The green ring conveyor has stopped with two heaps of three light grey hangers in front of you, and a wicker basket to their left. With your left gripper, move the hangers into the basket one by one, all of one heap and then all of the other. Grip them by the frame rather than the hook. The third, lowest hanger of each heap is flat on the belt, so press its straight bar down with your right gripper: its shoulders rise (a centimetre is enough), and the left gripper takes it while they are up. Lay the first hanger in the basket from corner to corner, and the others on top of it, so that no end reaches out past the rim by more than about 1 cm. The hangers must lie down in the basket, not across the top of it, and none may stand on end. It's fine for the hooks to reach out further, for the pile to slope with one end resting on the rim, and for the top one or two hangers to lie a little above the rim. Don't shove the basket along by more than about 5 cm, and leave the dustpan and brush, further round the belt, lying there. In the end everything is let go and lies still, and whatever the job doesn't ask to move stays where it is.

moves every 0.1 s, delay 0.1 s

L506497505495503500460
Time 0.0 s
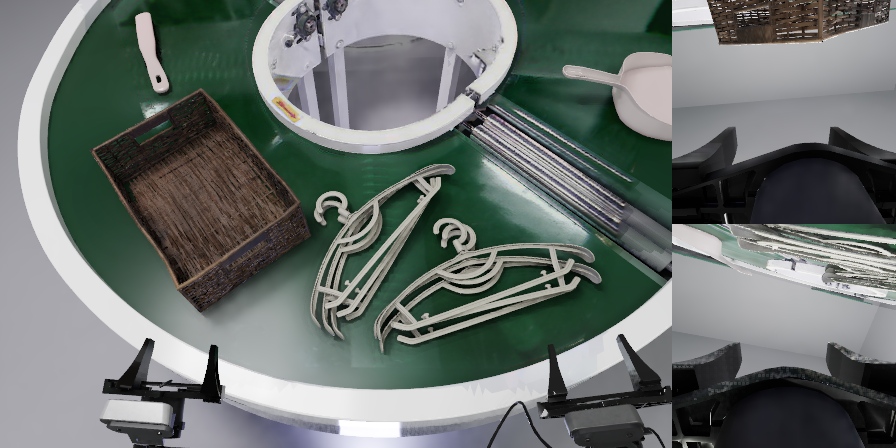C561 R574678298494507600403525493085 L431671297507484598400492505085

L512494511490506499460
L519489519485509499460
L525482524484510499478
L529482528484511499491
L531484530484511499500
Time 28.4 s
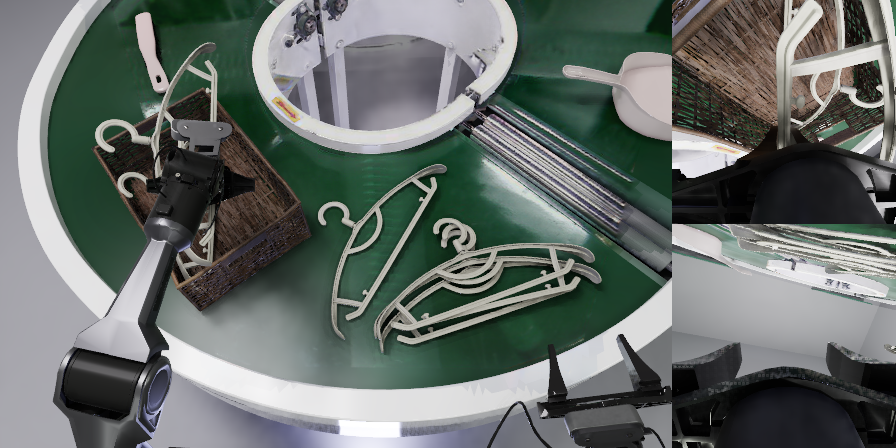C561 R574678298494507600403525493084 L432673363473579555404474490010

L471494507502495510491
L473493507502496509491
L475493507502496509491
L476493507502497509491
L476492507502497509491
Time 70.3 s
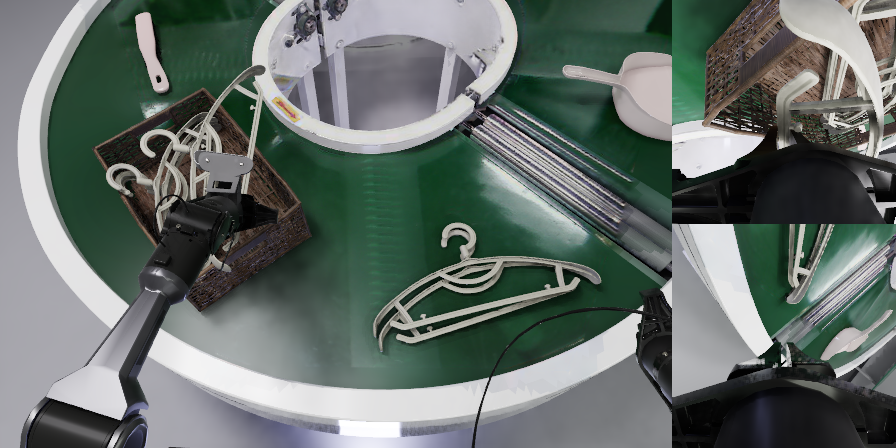C561 R594675300520576562472443578005 L444676355493573568401486505010

L465496514508494508491
L470497513507496507491
L472497512506497507491
L472497511506497508491
L474497511506497508491
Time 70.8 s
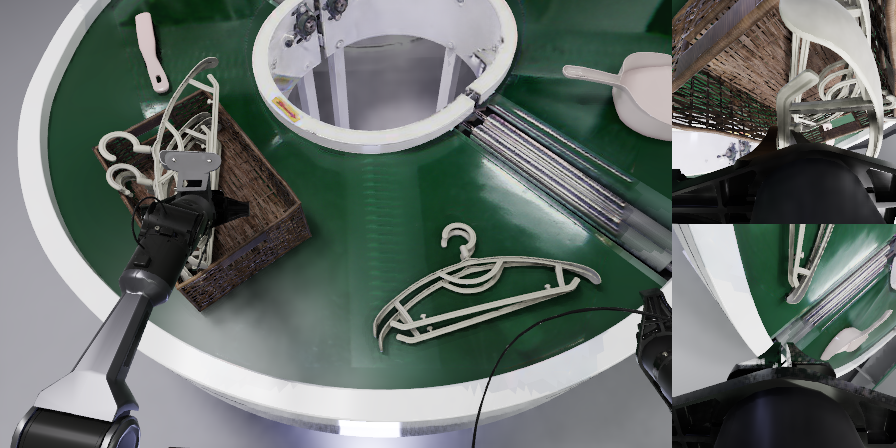C561 R594675300520576562472443578005 L432675357483570570402483493010

L478497511506498508491
L481498511505499507491
L483498511505500507491
L484499510504500507491
L484498510504500507491
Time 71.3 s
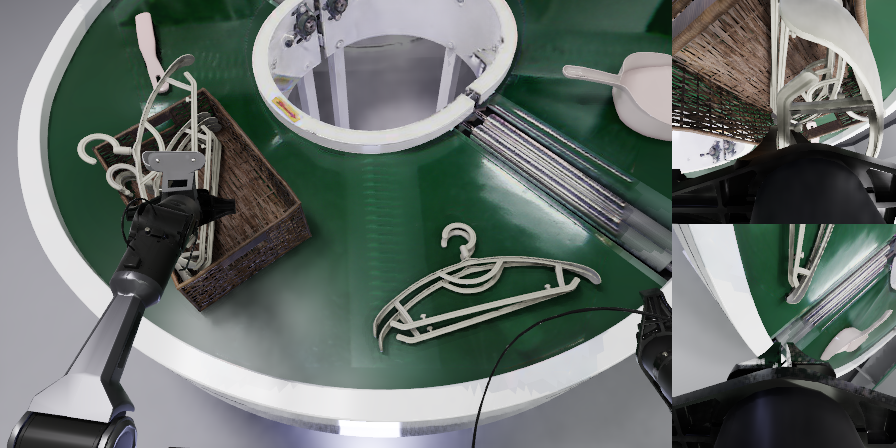C561 R594675300520576562472443578005 L426674357478568570403481487010

L486499511504501507491
L487499510504501507491
L489499510504501507491
L490500511504502507491
L492500511504502507491
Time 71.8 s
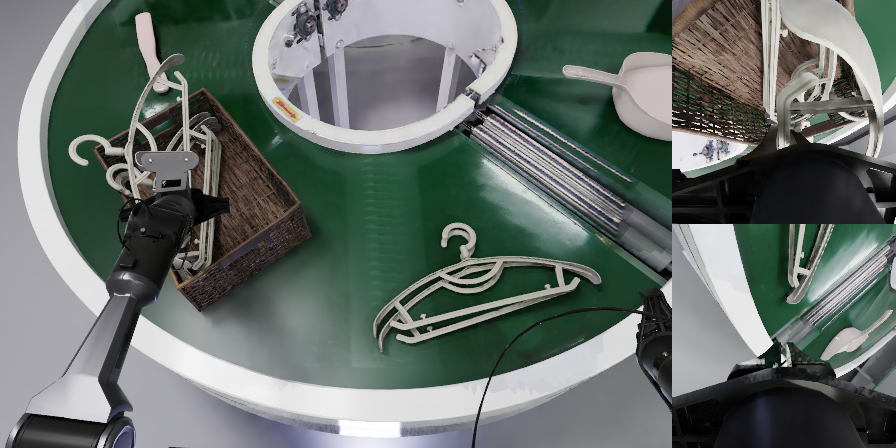C561 R594675300520576562472443578005 L424673357476567570403481485010

L492500511504503507491
L493500510503503507491
L493500511503503507491
L494500509502502506491
L495502507501501504491
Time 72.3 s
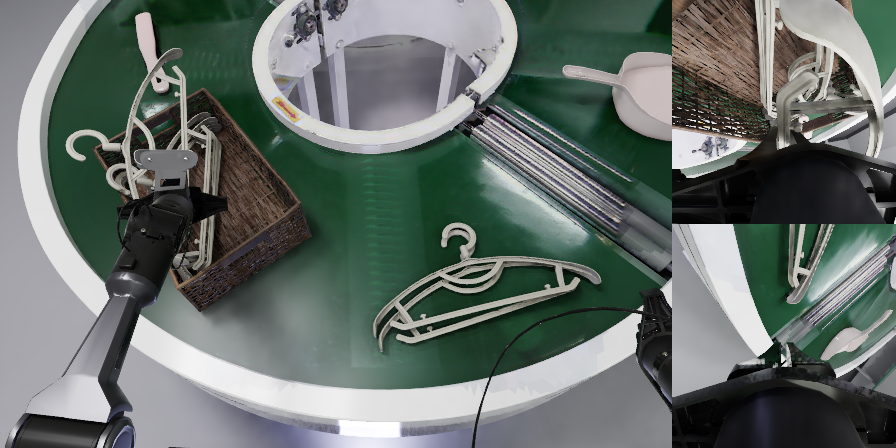C561 R594675300520576562472443578005 L423672358475564572403479485010

L497503504
L498502502
hold
hold
hold
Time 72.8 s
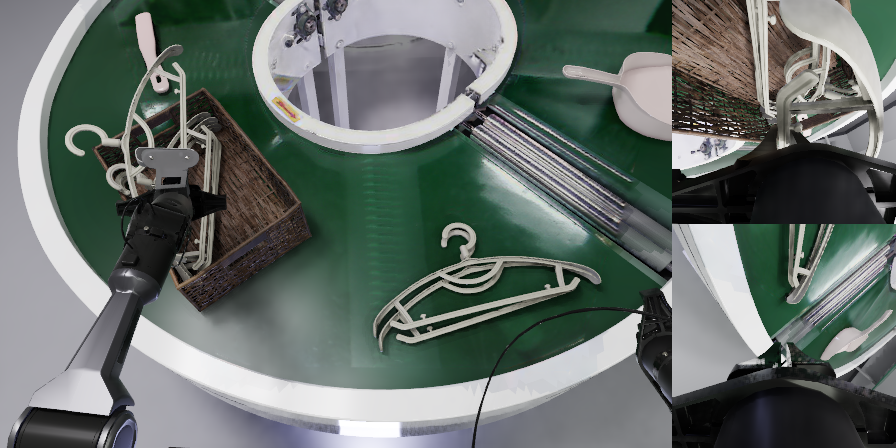C561 R594675300520576562472443578005 L422673360474563573404476486010

hold
L501515503
L502529506
L502531506
L503530502499500499491
L503526498
L502525494499501499491
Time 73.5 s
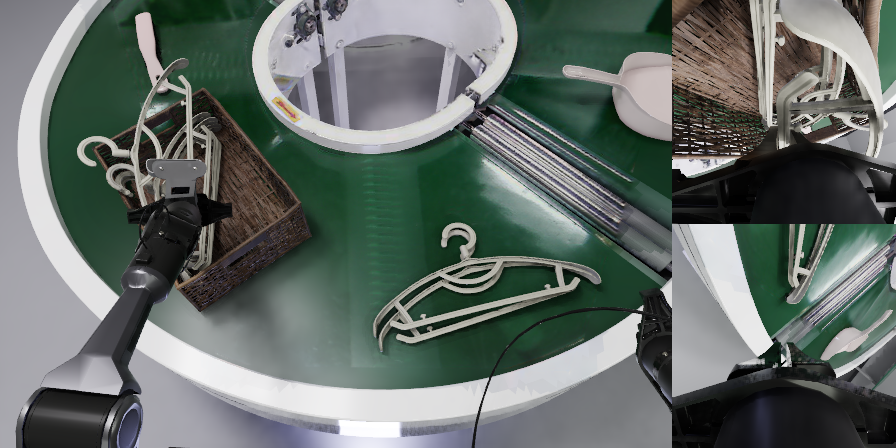C561 R594675300520576562472443578005 L422684361473564572404476485010

L501524492497501500491
L500518493497501500491
L500514493495500499491
L499512493493500499491
L498513492491500499491
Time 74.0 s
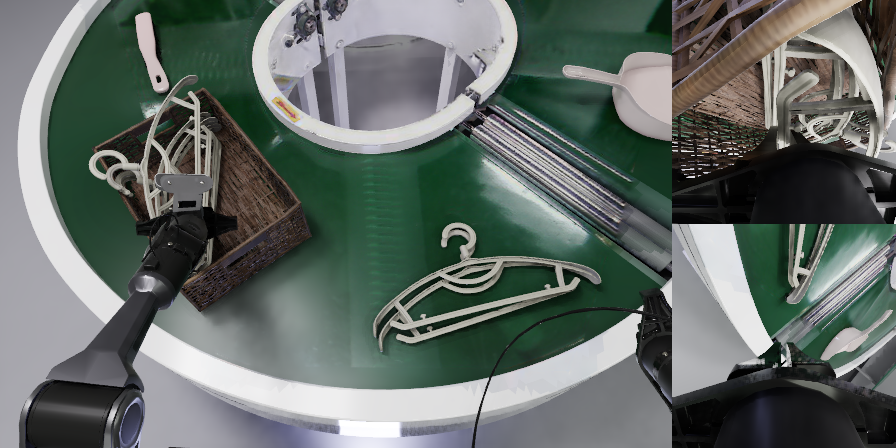C561 R594675300520576562472443578005 L422691359476566571403477488010

L497514492490499499491
L496512492491498500491
L496512493491498500491
L496512495491498500491
L497511498491498499491
